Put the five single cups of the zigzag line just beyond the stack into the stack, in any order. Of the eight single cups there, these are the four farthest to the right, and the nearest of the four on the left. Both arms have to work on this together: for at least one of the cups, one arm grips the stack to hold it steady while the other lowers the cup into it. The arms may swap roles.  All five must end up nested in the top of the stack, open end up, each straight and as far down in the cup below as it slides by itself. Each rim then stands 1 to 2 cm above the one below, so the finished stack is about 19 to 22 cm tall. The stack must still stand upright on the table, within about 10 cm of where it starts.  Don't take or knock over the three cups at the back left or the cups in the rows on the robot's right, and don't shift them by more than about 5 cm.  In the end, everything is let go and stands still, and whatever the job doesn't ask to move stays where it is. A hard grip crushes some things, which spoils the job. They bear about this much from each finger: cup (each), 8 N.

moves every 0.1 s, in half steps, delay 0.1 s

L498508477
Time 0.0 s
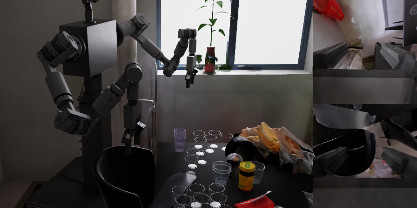C520 R471671579498600500465499406076e424635562 L554670802497600501463500407076e530638841

L493516453
L490526422e509492473
L491534401e512490464
L493538394492512490500
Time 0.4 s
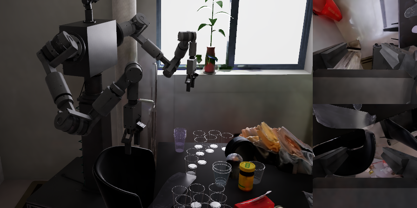C520 R471671579498600500465499406076e424635562 L553675787497600502463500407076e530639836

L492540388484520480500
L491542390480524475500
L493542389477528472500
L492544392476528470500
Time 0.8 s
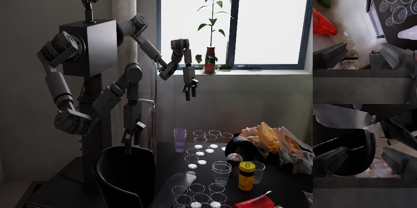C520 R471671579498600500465499406076e424635562 L553683762515598485446496416076e525643833

L493546394476528470500
L495550395477528472500
L497552394477528472500
L501554406478528474500
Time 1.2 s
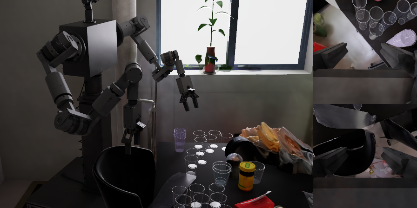C520 R471671579498600500465499406076e424635562 L554692738532587463428496431076e515649837

L505556415478526476500
L504546443485518482500e456522519
L503536467491510488500e466516513
L501520485494504496500
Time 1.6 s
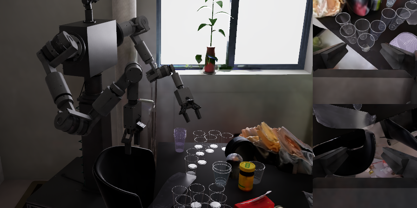C520 R471671579498600500465499406076e424635562 L556701725537577448418501442076e508653842

L497506497
L494504502
L496502501
L496502500
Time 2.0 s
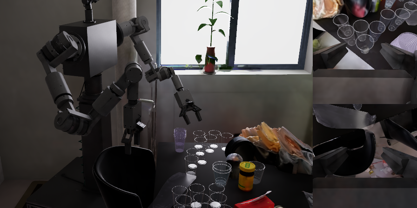C520 R471671579498600500465499406076e424635562 L556702724537576447418500443076e507654842

L496504500
L496502501
L498502501
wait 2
L504514492
L508530482
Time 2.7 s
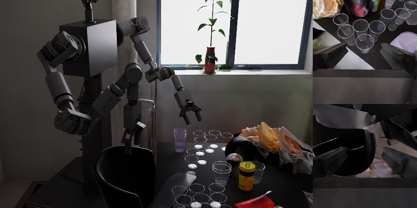C520 R471671579498600500465499406076e424635562 L556703724537576447418500443076e506654842

L516546473
L521554465
L521550465
L520544467
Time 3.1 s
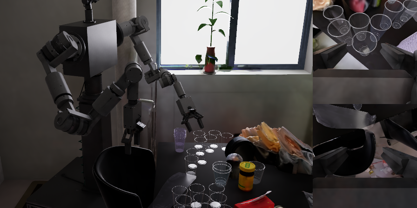C520 R471671579498600500465499406076e424635562 L560715718537576447418500443076e506655837

L514530475
L509518484
L505510492500500500485
L503504497500500500485
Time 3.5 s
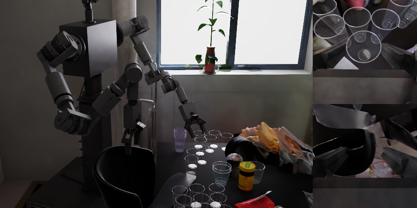C520 R471671579498600500465499406076e424635562 L562720714537576447418500443073e506655833

L501500497500500500489
L499500498
hold
hold
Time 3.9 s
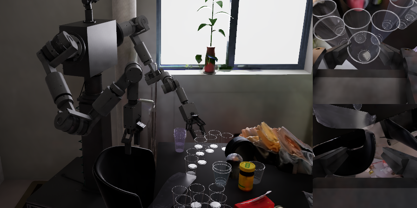C520 R471671579498600500465499406076e424635562 L562719713537576447418500443060e507655832

hold
L500476500
L498452501
L490420495500510500500
L485398493502520499500
L468390484500526500500
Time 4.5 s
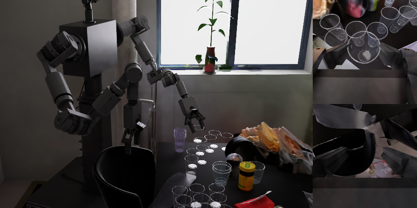C520 R471671579498600500465499406076e424635562 L560704712533577445414500449060e513651832

L451390478500528500500
L431404470500528500500
L418418462500528500500
L412446458500526500500
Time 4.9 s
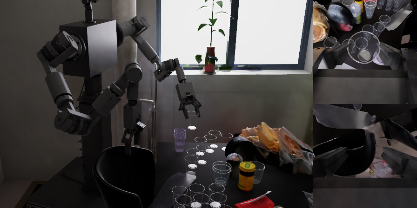C520 R471671579498600500465499406076e424635562 L546683707520577439405500469060e522646829

L410472459500524500500
L436504472498518501500e484512480
L470530488500512500500e479516501
L488522496
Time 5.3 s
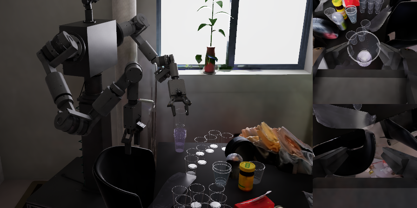C520 R471671579498600500465499406076e424635562 L532682700511576437401500483060e522645824

L496506500
hold
hold
L501514504
L502530506
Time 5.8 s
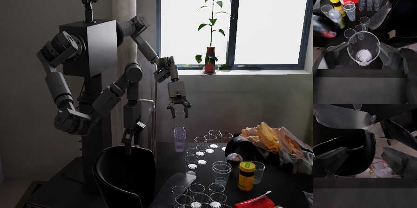C520 R471671579498600500465499406076e424635562 L531684700511576436401500483060e520647826

L502548506
L501560504
L499558503
L498550501
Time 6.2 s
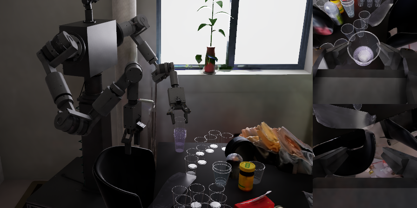C520 R471671579498600500465499406076e424635562 L532694701511576436401500483060e517649828

L500534500
L500524500
L500512500500500500514
L498504501500500500514
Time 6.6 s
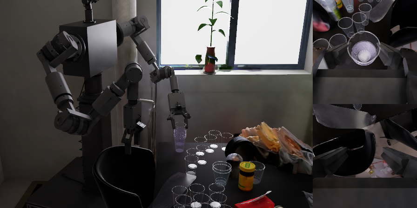C520 R471671579498600500465499406076e424635562 L532701701511577437401500483063e515650830

L500502500500500500511
hold
hold
hold
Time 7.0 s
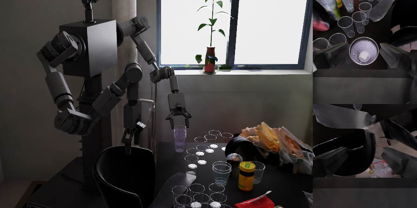C520 R471671579498600500465499406076e424635562 L532701701511577437401500483072e515650830

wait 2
L497478514
L495458525
L517456511
L540458492
L537478480500478500500
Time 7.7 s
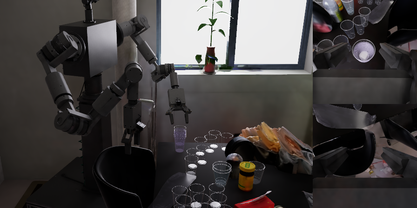C520 R471671579498600500465499406076e424635562 L535692703511576436401500483072e516650829

L530504476501458502500
L519512476503454501500
L520510478503452501500
L518512479501454502500
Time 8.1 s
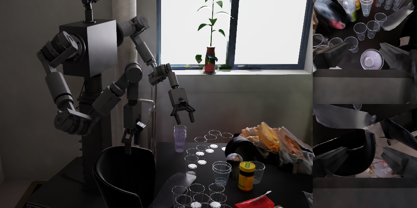C520 R471671579498600500465499406076e424635562 L542693698531578445413499450072e510652816

L519514482503454501500
L520516484503452503500
L520518486503452503500
L519518489503452501500
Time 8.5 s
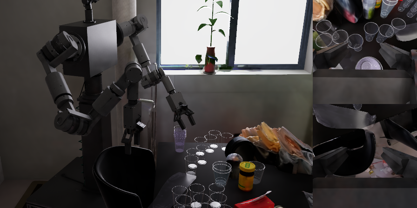C520 R471671579498600500465499406076e424635562 L546698695546580461438498422072e501653800

L518520491503452501500e494474427
L516520492503454501500e507464427
L521520494503454501500
L518520496503454503500
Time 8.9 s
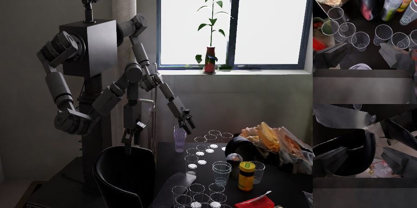C520 R471671579498600500465499406076e424635562 L550704694556581482471499404072e498648784

L514520497503456503500e501448423
L508508497500476500500e513466459
L505496496
hold
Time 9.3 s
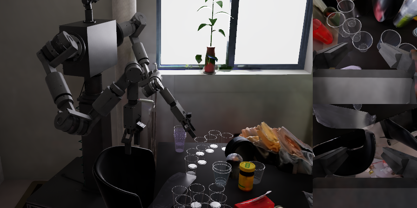C520 R471671579498600500465499406076e424635562 L552706693557582494491499400072e497642774

hold
L510512505
L522522507
L531534503e529488504
L534546500e532482499
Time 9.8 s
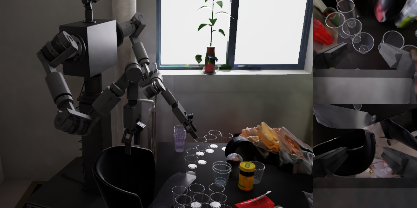C520 R471671579498600500465499406076e424635562 L556711694557582494491499400072e499641774

L534544500
L531538497
L521526499
L513516500
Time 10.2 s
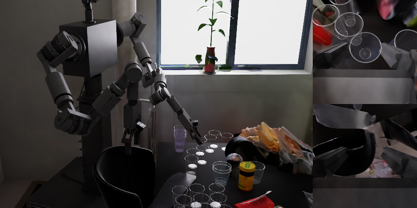C520 R471671579498600500465499406076e424635562 L563719695558582495491500400072e503639774

L506510498500500500488e518486496
L502504499500500500488e523484498
L503500501500500500491
hold
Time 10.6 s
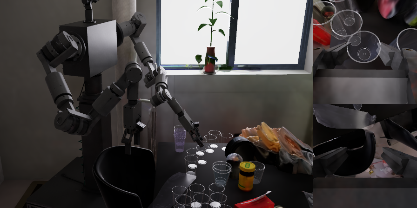C520 R471671579498600500465499406076e424635562 L564719694558581494491500400060e505637773

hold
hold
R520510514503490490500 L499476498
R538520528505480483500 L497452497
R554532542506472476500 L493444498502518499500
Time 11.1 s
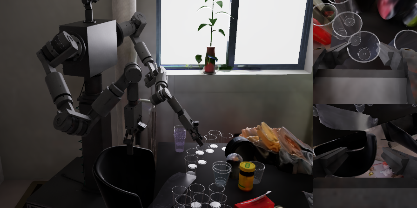C520 R475673581505600501472503404076e421636562 L563715693557582494491499400060e508637776

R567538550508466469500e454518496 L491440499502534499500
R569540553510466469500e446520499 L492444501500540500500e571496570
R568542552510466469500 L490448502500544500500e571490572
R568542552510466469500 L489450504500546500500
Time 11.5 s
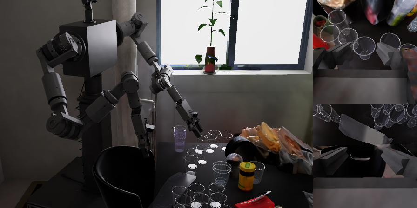C520 R491681592527595512501512401076e412641563 L560702693553582478461501408060e518636787

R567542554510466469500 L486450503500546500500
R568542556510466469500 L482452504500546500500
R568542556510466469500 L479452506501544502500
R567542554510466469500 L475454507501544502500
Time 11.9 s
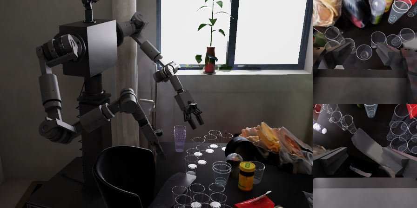C520 R507690604544585528532514406076e403647568 L555692693542582461431501428060e530633801

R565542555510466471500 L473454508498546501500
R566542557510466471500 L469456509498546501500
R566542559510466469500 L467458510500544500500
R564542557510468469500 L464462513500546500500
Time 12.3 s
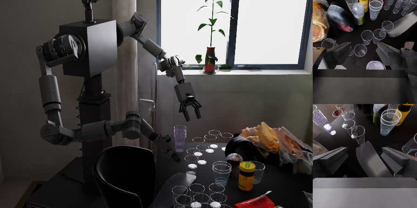C520 R521700616552571547560508421076e403652575 L548682694525582448410501457060e538627813

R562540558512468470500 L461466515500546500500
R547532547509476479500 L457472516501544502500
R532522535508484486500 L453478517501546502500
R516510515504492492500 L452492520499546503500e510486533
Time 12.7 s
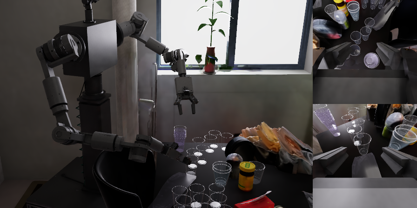C520 R532707626553558562576500435076e410655582 L538676698505582443400501493060e544620821

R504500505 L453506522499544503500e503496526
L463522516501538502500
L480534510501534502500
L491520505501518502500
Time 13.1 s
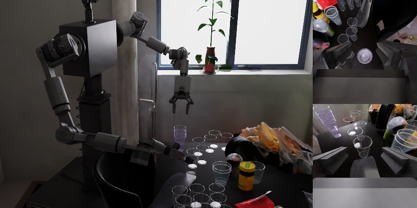C520 R532707627553557563576500435076e412655584 L530679701486582444403501526060e545618824

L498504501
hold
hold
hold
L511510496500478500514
